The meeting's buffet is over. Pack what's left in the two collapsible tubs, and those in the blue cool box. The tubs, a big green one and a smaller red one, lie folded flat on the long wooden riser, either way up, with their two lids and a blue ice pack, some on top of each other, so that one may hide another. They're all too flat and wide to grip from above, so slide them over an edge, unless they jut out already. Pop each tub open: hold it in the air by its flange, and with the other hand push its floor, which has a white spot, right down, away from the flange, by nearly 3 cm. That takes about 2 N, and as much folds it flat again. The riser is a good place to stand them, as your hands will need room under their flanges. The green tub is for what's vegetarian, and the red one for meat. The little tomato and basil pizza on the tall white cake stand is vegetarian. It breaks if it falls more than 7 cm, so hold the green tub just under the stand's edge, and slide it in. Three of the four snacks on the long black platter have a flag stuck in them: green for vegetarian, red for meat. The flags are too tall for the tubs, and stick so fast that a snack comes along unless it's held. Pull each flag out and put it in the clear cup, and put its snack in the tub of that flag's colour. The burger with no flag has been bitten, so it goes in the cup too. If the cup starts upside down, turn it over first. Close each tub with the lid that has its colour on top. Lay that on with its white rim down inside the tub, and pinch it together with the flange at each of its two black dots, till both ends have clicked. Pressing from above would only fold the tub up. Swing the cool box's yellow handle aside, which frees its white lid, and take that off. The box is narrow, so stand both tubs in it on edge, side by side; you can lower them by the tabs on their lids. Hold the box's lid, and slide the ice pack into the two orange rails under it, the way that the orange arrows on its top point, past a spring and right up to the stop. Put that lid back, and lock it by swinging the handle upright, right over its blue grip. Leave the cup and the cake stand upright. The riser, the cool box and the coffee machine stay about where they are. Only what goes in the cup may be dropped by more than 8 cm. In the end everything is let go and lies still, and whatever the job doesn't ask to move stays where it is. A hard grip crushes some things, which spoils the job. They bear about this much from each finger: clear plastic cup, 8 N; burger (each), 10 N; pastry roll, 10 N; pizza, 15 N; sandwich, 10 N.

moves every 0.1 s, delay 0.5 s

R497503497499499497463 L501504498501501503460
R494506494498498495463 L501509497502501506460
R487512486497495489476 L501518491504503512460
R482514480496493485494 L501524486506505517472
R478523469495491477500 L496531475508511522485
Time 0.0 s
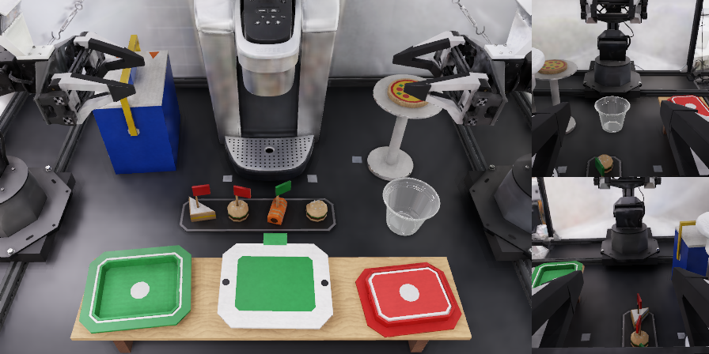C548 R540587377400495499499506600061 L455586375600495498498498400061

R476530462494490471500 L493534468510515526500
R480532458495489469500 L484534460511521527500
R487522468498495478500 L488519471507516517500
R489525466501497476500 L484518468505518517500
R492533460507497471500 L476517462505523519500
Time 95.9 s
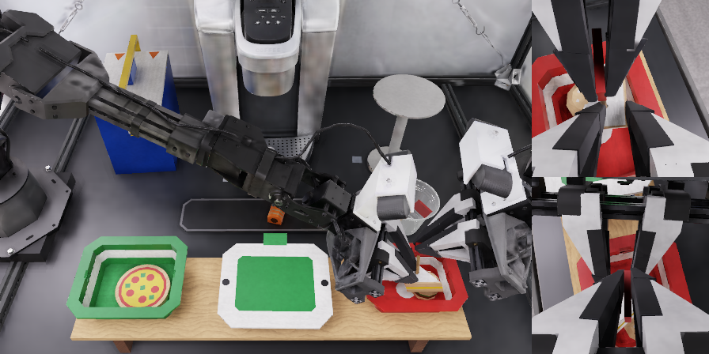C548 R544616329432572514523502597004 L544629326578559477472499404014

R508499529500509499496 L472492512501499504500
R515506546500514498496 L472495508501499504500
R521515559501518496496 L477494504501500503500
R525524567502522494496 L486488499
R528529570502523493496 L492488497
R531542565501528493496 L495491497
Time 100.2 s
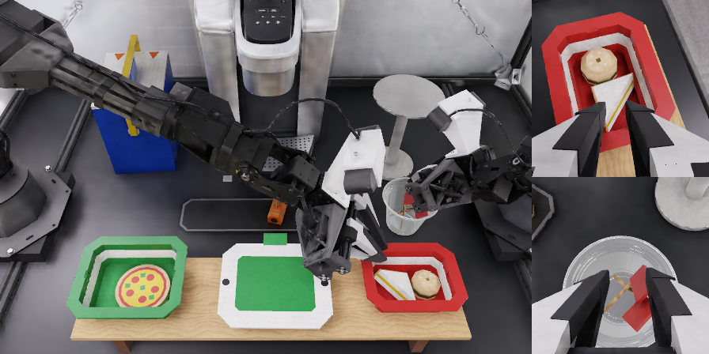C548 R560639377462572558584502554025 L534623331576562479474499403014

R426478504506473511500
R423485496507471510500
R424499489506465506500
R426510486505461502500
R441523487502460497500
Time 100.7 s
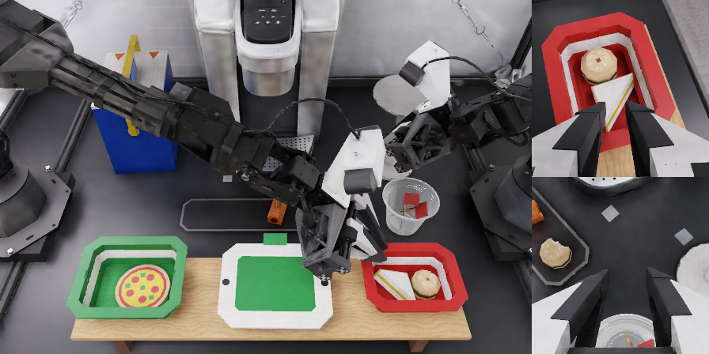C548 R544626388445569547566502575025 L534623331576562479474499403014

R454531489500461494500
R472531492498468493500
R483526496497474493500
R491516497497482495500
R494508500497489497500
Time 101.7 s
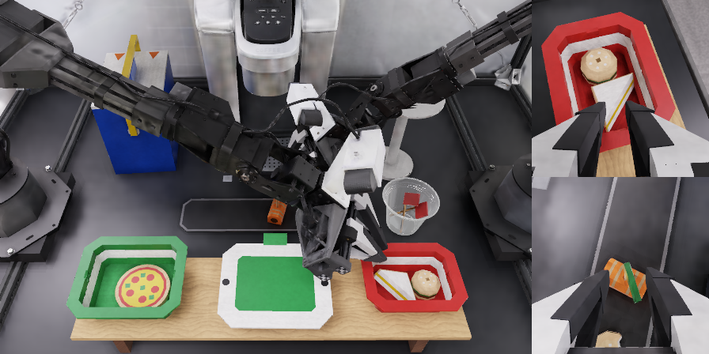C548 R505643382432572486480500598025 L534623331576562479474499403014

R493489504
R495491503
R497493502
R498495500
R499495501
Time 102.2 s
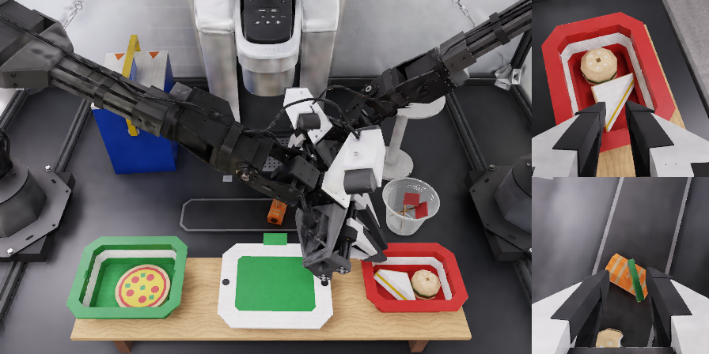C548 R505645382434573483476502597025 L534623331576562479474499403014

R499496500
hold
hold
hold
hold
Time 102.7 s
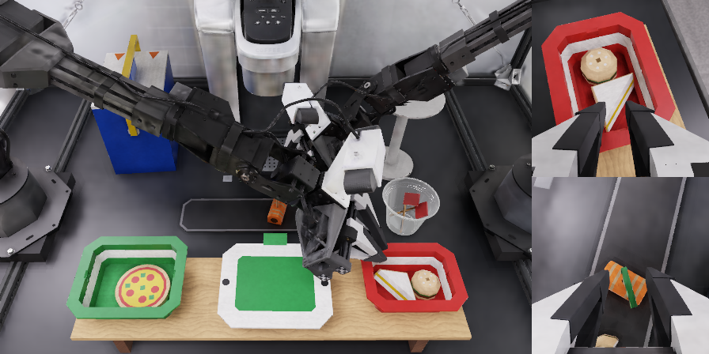C548 R503643383433572483477502597025 L534623331576562479474499403014

R499505499
R498510498
R498516498499500499500
R500523498499501497500
R501523497499500497500
R502522497
R503517497
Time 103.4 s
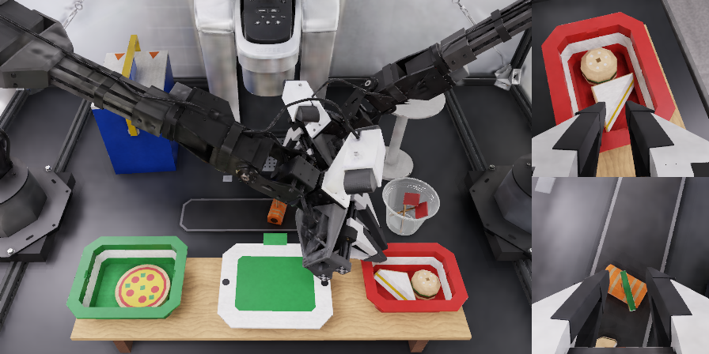C548 R503642383431571483476501597025 L534623331576562479474499403014

R503511496
R504509496
R505509497
R505509497
R505510496
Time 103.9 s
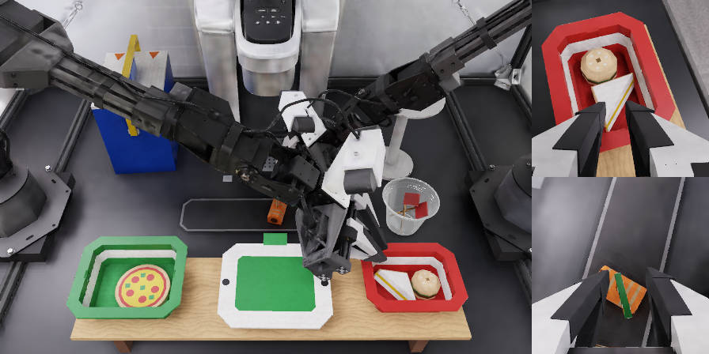C548 R501647383431571483477500597025 L534623331576562479474499403014

R504507497
R503505497
R502504498
R501503499
hold
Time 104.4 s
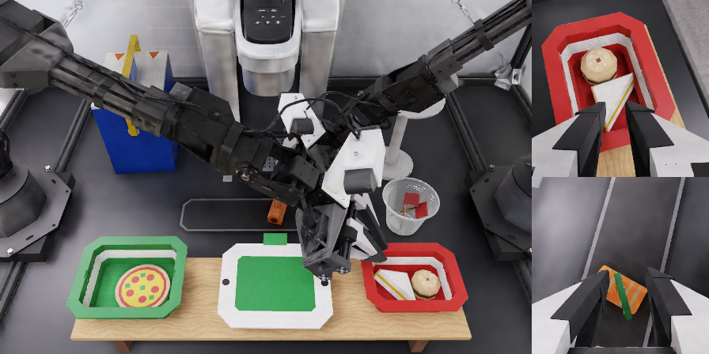C548 R501648383432571483477501597025 L534623331576562479474499403014

hold
hold
hold
hold
hold
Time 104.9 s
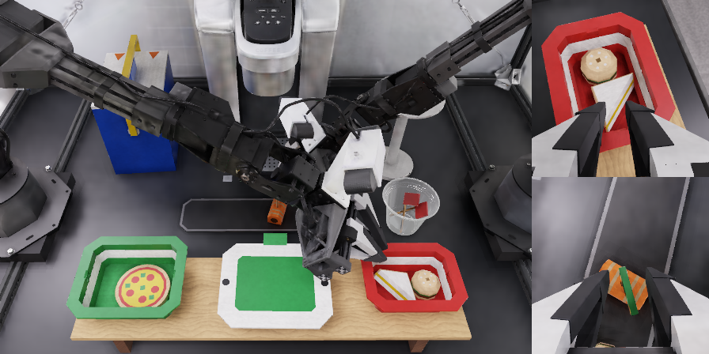C548 R502650383433572483477502597025 L534623331576562479474499403014

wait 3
R500500500500500500474 L494499502
R500499500500501500474 L486499504500499500500
R500499500500501500487 L470496508500498500500
L456494511500496500500
R500492500 L441493514500496500500
R500484500 L433493516502496500500
R495467499501500503496 L428496515502496500500
R488452499502500506496 L426500513503496500500
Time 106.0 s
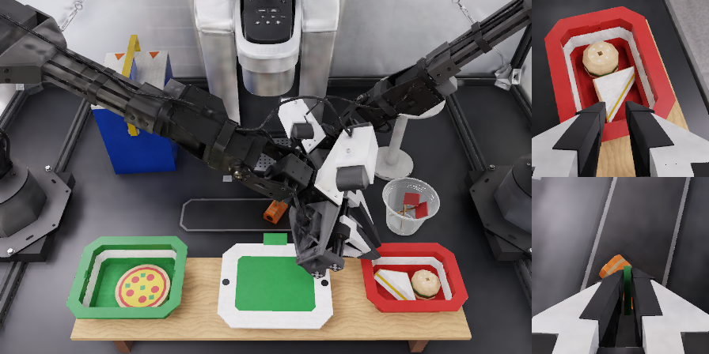C548 R502650383433572483477502597004 L530623332576562480475499403014

R468443495504504514496 L425506507504497501500
R453440493507508521496 L424510503505497502500
R451444486506514519496 L425515497505496502500
R456448482503520514496 L426519493504496502500
R471461482501517508496 L428522488505496502500
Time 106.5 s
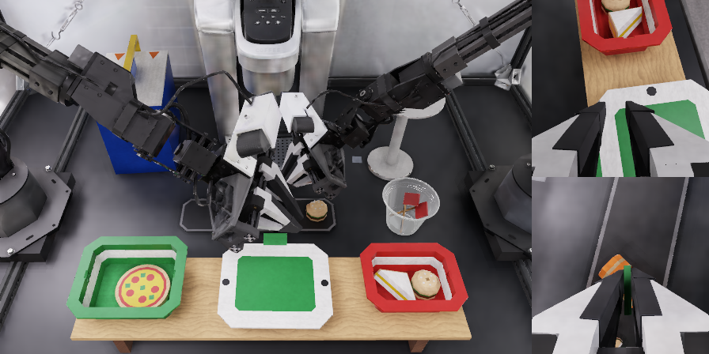C548 R503648382434573483479504598004 L507618338578561485484496401014

R486478482499510501496 L454519493505497502500
R495491487497506497496 L480516498506499502500
R498494477494508492496 L473517499505496502500
R498490462495509488496 L457521493505495502500
R499488447496509484496 L445522485505497502500
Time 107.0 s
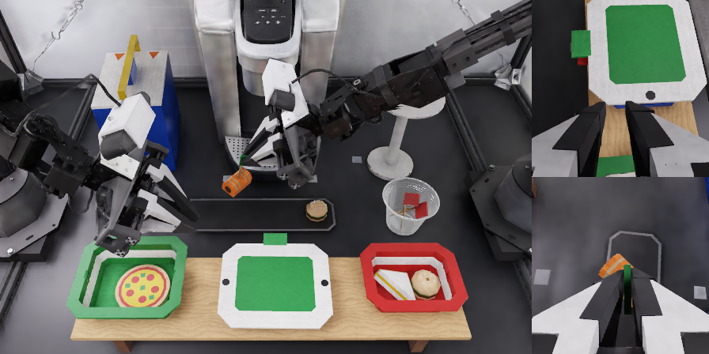C548 R489627378419559498493494600004 L474617338580560491492495400014

R487477453504513486496 L458519490506498501500
R475467468511518489496 L472515496506498501500
R462466474511515494496 L488512502506498501500
R454469474508510498496 L496511503506498501500
R448482464498498503496 L500510504506499500500
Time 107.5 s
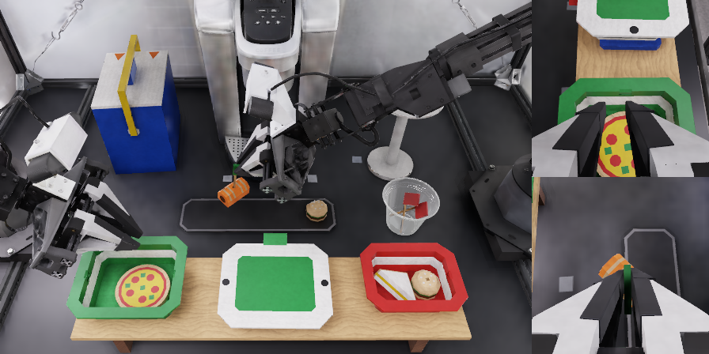C548 R487623366426567508507495600004 L453621333580560495498494400014

R447491455490489507496 L501510503506499500500
R451495455486485509496 L501510503505499500500
R456495458486486509496 L501510503506499501500
R467491471489490508496 L501508502505500501500
R476488482491493506496 L500505501
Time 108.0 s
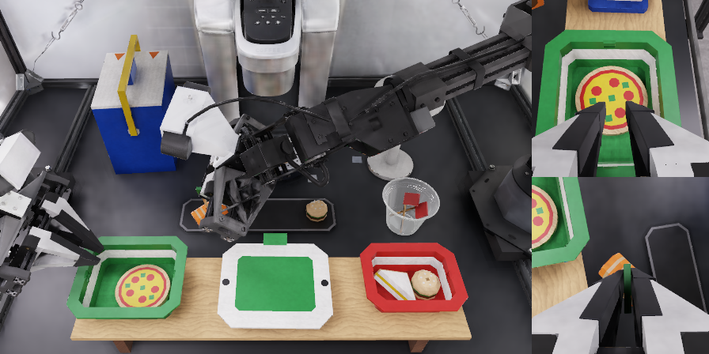C548 R475614349441576527522483596004 L443622330580560496499495400014

R485485494495497505496 L500503501
R490483501497500505496
R493483505499501505496
R494482505499501504496
R494484505499501504496
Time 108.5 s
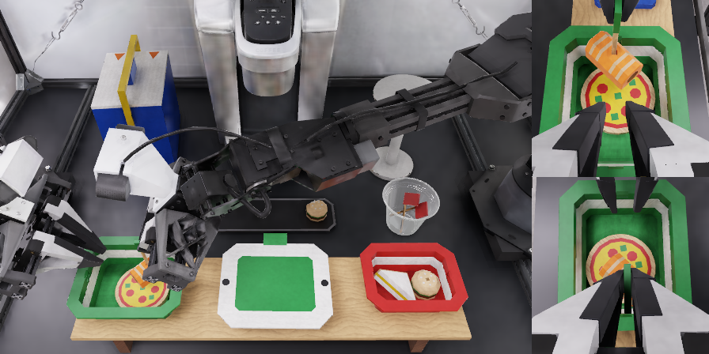C548 R459619331434575503503499600004 L443624331579561499500498400014

R494483506499501504496
R496487505500500503496
R497489503
R498491501
R500493500
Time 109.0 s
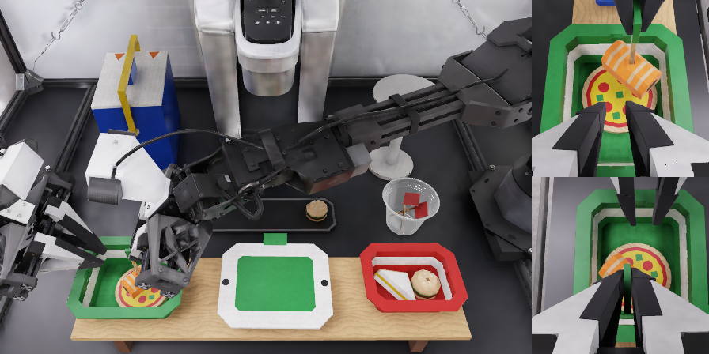C548 R457618329433574499501502600004 L443625331579561500500500400014

R501495500
R501495500
R501495500
R501496500
R501497500
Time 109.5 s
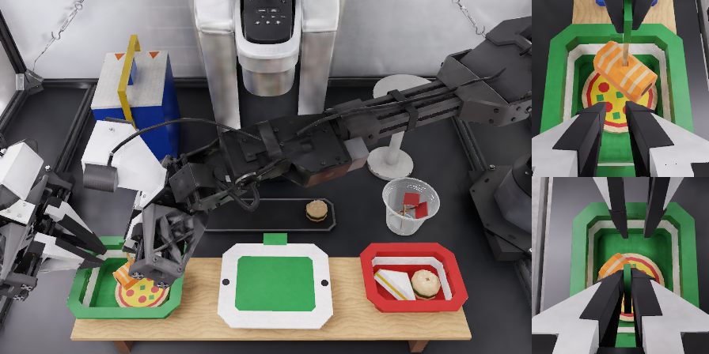C548 R455616330431573499501502600004 L443625331579561500500500400014

hold
hold
hold
hold
hold
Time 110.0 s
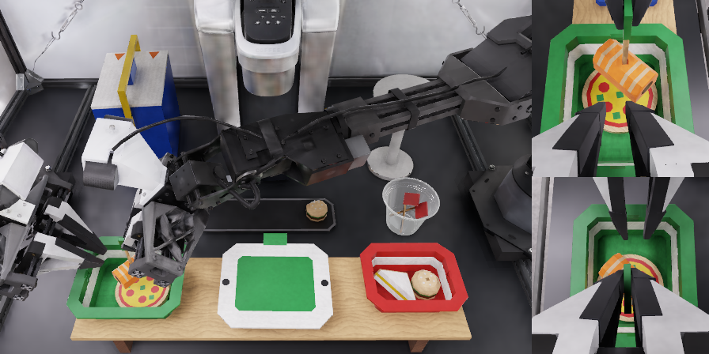C548 R455615330431572499501502600004 L443625331579561500500500400014

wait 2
R500507502
R499513504
R499524505
R499530505
R499527504
R499521502
R499516503
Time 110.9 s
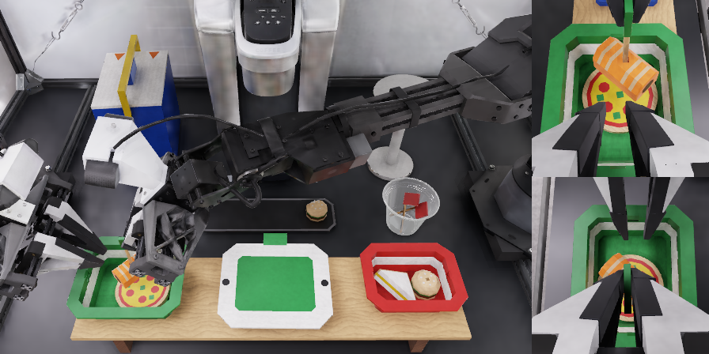C548 R456615330431572499501502600004 L443625331579561500500500400014

R500514502
R500514502
R500512502
R500512502 L505504500
R500512502 L510509499
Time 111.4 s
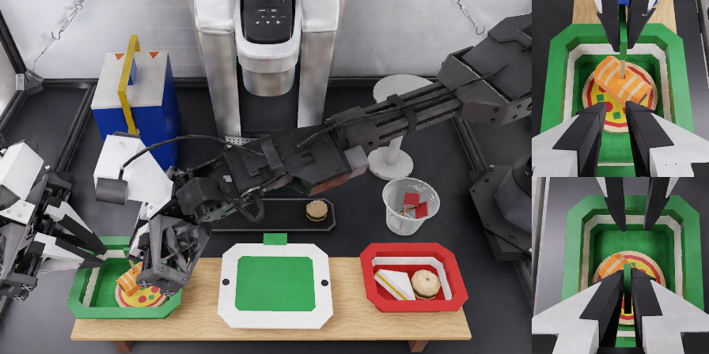C548 R455622331430571498500503600004 L443625331579561500500500400014

R500512502 L517516499
R499511502 L521521500499500501500
R500504501 L521518501
R500496501 L517516501
R500490500 L513511501
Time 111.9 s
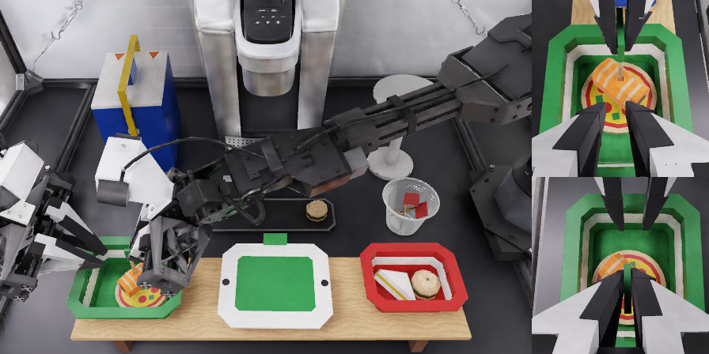C548 R455622331430571498500503600004 L444625330579561499499500400014

R499484499 L510509501
R498479499 L507505501
R497477498 L504503501
R497476499 L502501501
R498477499
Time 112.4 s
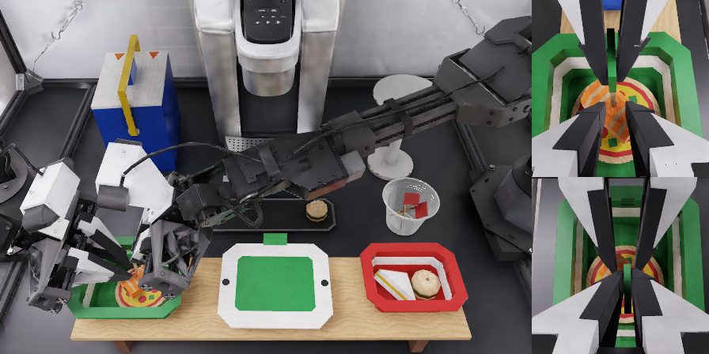C548 R456625332431573499501502600004 L451632330579561498498500400014

R498481499 L502500501
R498485499
R498485499
R498487499
R498486499
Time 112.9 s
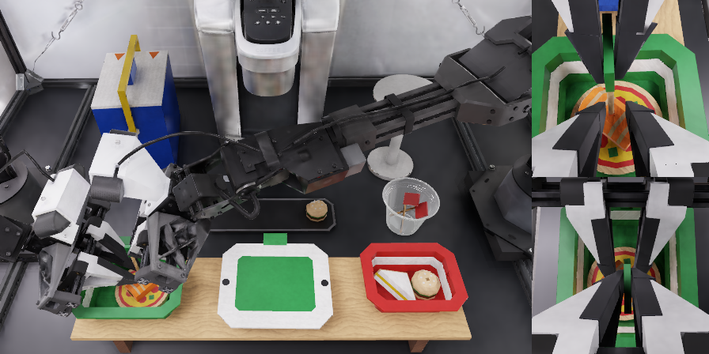C548 R456621332432574500501502600004 L453634330579561498498500400014

R499487499
R499490499
R500491499
R500491500
R500493500
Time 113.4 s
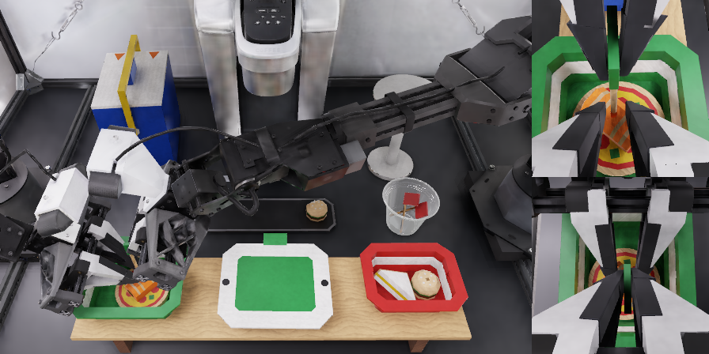C548 R455620332432574500501502600004 L453634330579562499499500400014

R500496500
R500498499
hold
hold
hold
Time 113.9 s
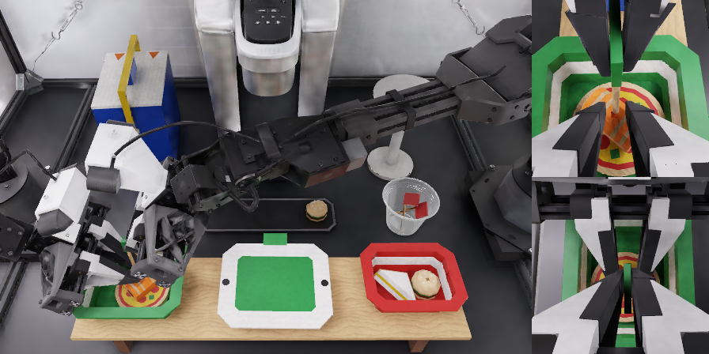C548 R455618332431573499501502600004 L453634331579562499499499400014

hold
R502495501500501500496 L495495500
R504489502500502500496 L491490500
R516488507500509500496 L481480499
R527490511500516501496 L473473498
R544496517502524500496 L475475498
R557499518503529499496 L480481499
R568500523503534498496 L489489499
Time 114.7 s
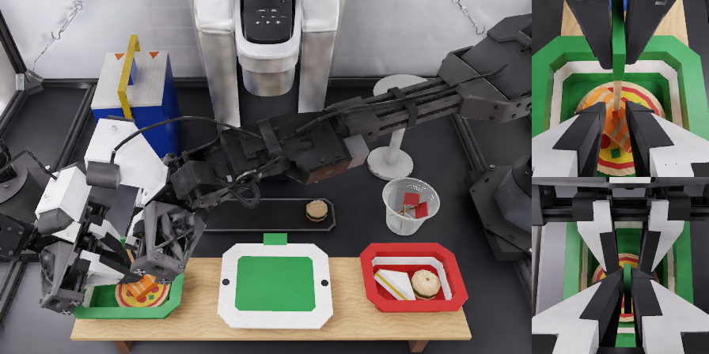C548 R456616332431573499501502600004 L453634331579562500500499400014

R573499529504537498496 L495495499
R575503532505539497496 L498498499
R576505534505540497496 L499498498
R577511534505540497496 L499498498
R577516533505540496496 L499499499
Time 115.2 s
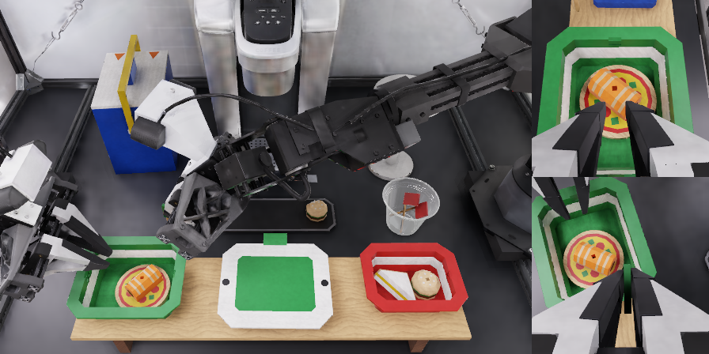C548 R471610339434572521536506593004 L445625331579562499500499400014

R576525532505540496496 L499498499
R575530531504539496496
R574535531504538495496
R574538530504538494496
R574540531504538494496
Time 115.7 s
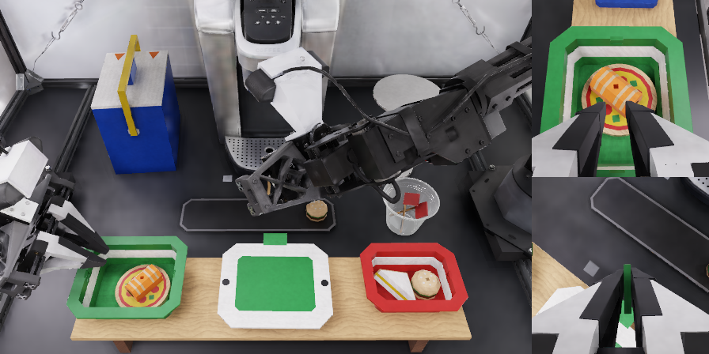C548 R503608352459573555584507554004 L444625331579562500500499400014

R574540532504539494496
R568537530504535494496
R563535527504532493496
R547539519503522493496
R533544514503514493496
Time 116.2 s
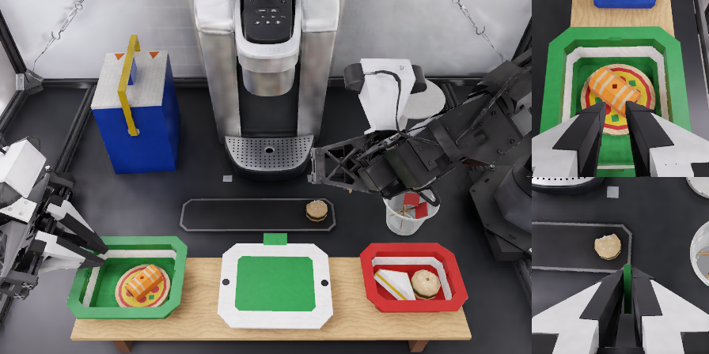C548 R530617361493574567600507503004 L444624331579562499500499400014

R520541508503506493496
R514537506504503493496
R511525505504501493496
R511517505504501493496
R511511505504501493496
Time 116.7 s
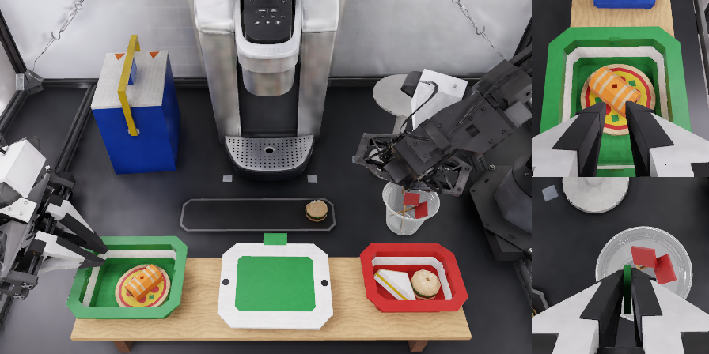C548 R554632372527575560588506453004 L444624331579562499499499400014

R511511505504501492496
R511510505504501492496
R511510506504501493496
R509506505503501495496
R506503503502500497496
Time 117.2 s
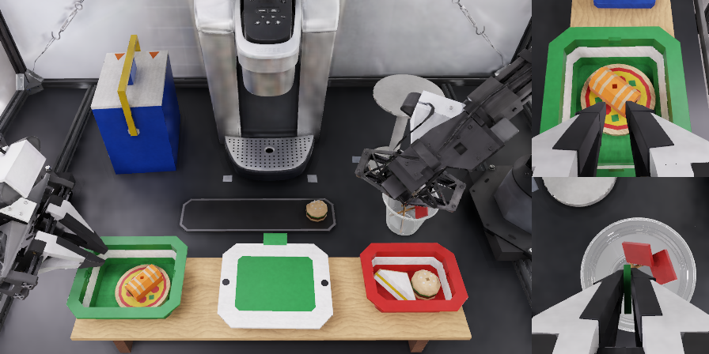C548 R556640372529575559586506450004 L444624331579562499499499400014

R503502501
R501501501
hold
hold
hold
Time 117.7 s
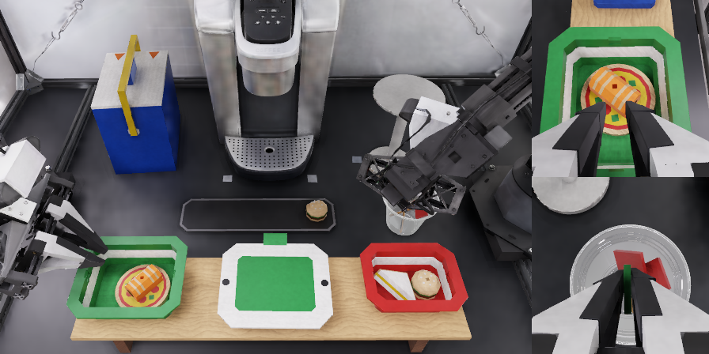C548 R558642373533572561586503450004 L444624331579562499499499400014

R500500500500500500540 L499499505499497501514
R500500500500500500540 L499497510498495502514
R500500500500500500538 L498492523495489505508
R500500499500500500518 L498488533492484507500
R500493500500500500506 L497483550488475511500
R500487500 L496479559486470513500
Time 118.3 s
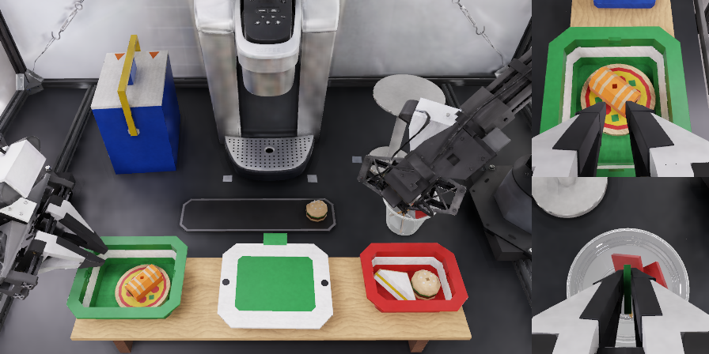C548 R558642374534571561586502450009 L444624331579562499500499400017

R491486500498495500500 L495476567483465515500
R481487500495490502500 L494476571482463516500
R467496501492483503500 L493479573481462517500
R457503503490477504500 L492481573480461517500
R444509505487470504500 L492485573479461517500
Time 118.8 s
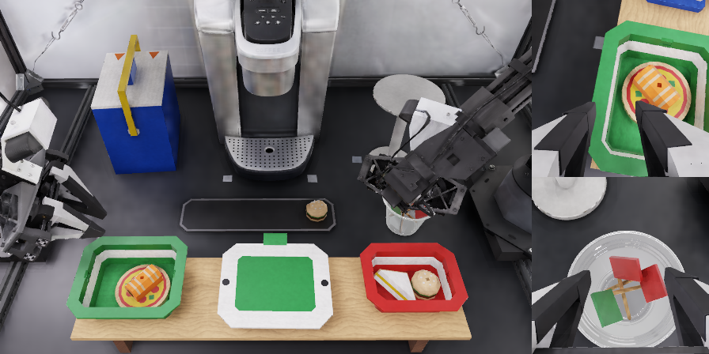C548 R559642374535571562586502449051 L441620344571570509522490403027

R435512505485465503500 L493488573479461517500
R434517505485465503500 L494492572480461516500
R436521504486467504500 L495495571480461516500
R448526503488474504500 L496496563482466514500
R458529502491480504500 L497497557485470512500
